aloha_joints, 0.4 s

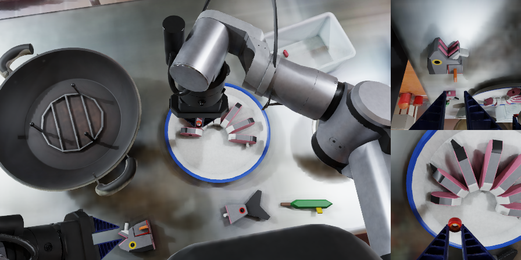R joints -80 -28 57 -71 -76 94 -24, 404 -40 102, -3 4 -100, -15 -99 -4, 17. L joints -60 104 -96 -138 106 19 -28, 187 181 93, 6 -54 -84, 99 11 1, 25. Camera 155 11 838, 30 -5 -95, -17 -99 0
[-1.043, 1.822, -1.680, -2.413, 1.854, 0.330, -0.480, 0.24, -1.399, -0.489, 0.993, -1.239, -1.333, 1.633, -0.422, 0.16]

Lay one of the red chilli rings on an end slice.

[-1.043, 1.822, -1.680, -2.413, 1.854, 0.330, -0.480, 0.25, -1.416, -0.374, 1.051, -1.102, -1.271, 1.579, -0.402, 0.00]
